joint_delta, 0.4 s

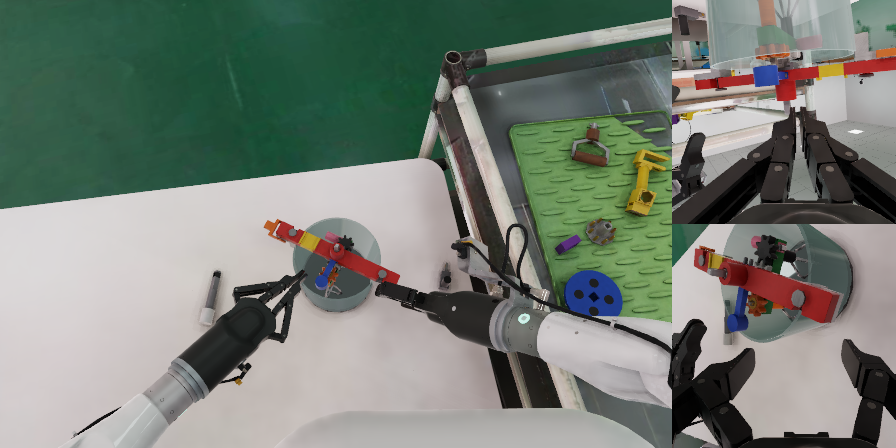R joints 101 -47 -127 77 -3 -14 59, 483 -92 167, 38 58 -72, -10 -75 -66, 70. L joints -57 50 98 -65 -67 39 -77, 510 61 174, 73 -61 -30, 66 75 9, 3. Camera 235 -3 1037, 40 1 -92, 2 -100 0

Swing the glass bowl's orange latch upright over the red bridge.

R500500500500500500500501 L455462480480480401579497
